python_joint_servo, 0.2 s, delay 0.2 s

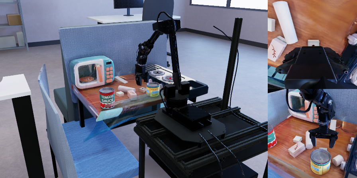R joints -7 16 23 1 50 -30, 311 -31 52, 1 0 -100, 39 -92 0, 49. Camera -681 590 503, 80 -46 -39, -50 -87 0
arm.servo_j([-0.114, 0.272, 0.407, 0.025, 0.878, -0.531])
arm.gripper.move(0.049)

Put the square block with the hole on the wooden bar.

arm.servo_j([-0.126, 0.268, 0.405, 0.033, 0.879, -0.553])
arm.gripper.move(0.050)
